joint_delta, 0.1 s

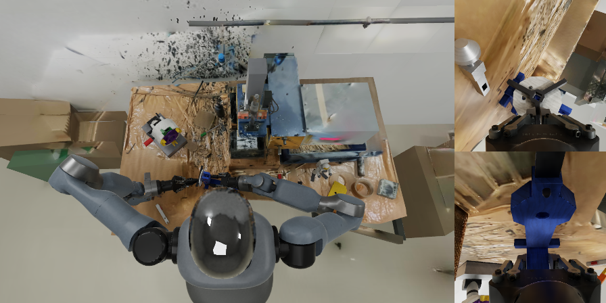R joints -32 43 -45 110 -148 12 13, 310 89 29, 20 85 -49, -97 23 0, 34. L joints 143 36 -36 -100 -155 25 60, 301 143 73, 23 -94 -26, 49 -12 87, 8. Camera -16 -15 1283, 36 1 -93, -1 -100 -1

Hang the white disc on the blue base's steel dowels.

R500500500500500500500484 L502501496495498496496492
